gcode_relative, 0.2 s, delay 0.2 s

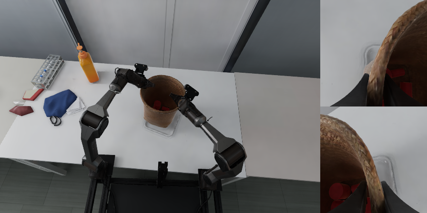R 362 -126 229, 63 -1 -78, -39 -87 -30, 16. L 449 82 233, 40 -37 -84, -36 -90 23, 18. Camera -168 -26 1073, 50 2 -87, 9 -100 2

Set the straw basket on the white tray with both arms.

T1 G91 G1 X0.2 Y0.3 Z0.5 A-0.1 B-0.2 C-0.1 S0.0
T2 G91 G1 X0.0 Y0.5 Z-0.4 A0.2 B0.3 C0.0 S0.0
